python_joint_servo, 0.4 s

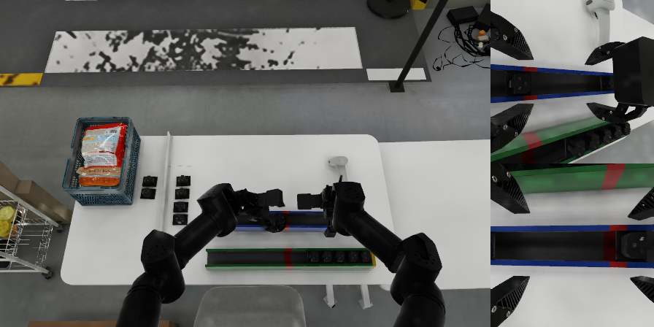R joints -53 -35 76 -66 12 32 62, 485 -279 39, 0 0 -100, 100 -5 0, 94. L joints -57 3 -82 -40 18 9 -43, 496 -124 76, 3 -62 -78, -100 4 -7, 71. Camera 70 6 1362, 45 0 -90, -4 -100 -1
right.servo_j([-0.917, -0.613, 1.326, -1.160, 0.205, 0.565, 1.077])
right.gripper.move(0.094)
left.servo_j([-0.991, 0.055, -1.423, -0.697, 0.320, 0.160, -0.749])
left.gripper.move(0.071)

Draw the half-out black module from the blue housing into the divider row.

right.servo_j([-0.916, -0.613, 1.323, -1.160, 0.201, 0.564, 1.075])
right.gripper.move(0.093)
left.servo_j([-0.988, 0.054, -1.426, -0.693, 0.316, 0.159, -0.749])
left.gripper.move(0.072)
